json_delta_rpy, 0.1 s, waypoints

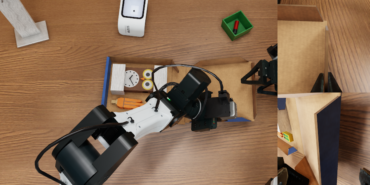R 328 -258 90, 3 69 -73, -10 -72 -68, 83. L 237 -166 71, -10 -80 -60, -100 8 5, 3. Camera 35 39 905, 32 3 -95, -1 -100 -4

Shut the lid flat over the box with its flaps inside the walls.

{"right": {"position": {"x": 9.4, "y": 32.1, "z": 17.8}, "rotation": {"roll": 3.1, "pitch": -2.4, "yaw": 0.6}, "grip": 0.89}, "left": {"position": {"x": -1.4, "y": 5.8, "z": 16.8}, "rotation": {"roll": -3.5, "pitch": 0.2, "yaw": -0.9}, "grip": 0.00}}
